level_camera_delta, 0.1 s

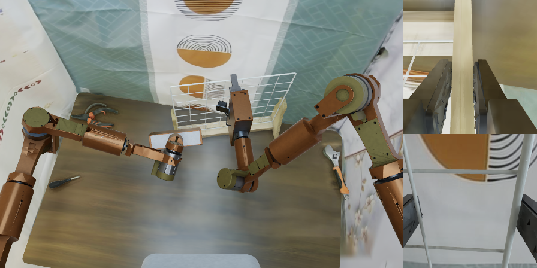R 88 859 463, -10 8 99, -1 -100 8, 52. L -83 1105 408, -5 89 45, -99 0 -11, 10. Camera 1206, 0 94 35, 100 0 0

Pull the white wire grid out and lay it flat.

R500484500498501499459 L501500499500500500490
